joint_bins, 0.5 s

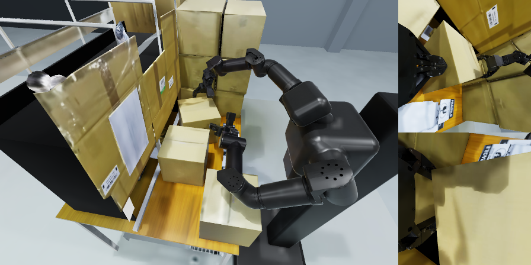R joints 70 -121 -43 -51 1 -29 49, 528 -594 209, 22 -19 -96, 90 40 13, 103. L joints -60 2 -89 -92 45 33 27, 419 -322 216, 53 -74 -40, -84 -40 -38, 0. Camera 361 552 1041, 11 -69 -72, -99 -16 1

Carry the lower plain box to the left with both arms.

100 146 129 97 133 136 149 255 120 129 139 107 143 149 137 0
